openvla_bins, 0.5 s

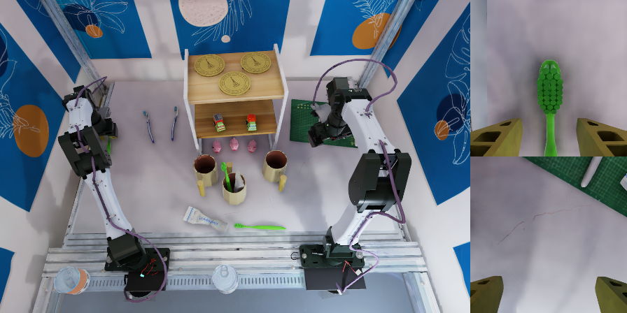R 307 -59 951, 2 38 93, 94 -31 11, 67. L -520 -81 1137, -1 43 90, 98 -15 8, 38. Camera 960, -1 -50 -87

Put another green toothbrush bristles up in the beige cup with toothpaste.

128 128 128 128 128 128 184 128 132 134 127 129 128 72
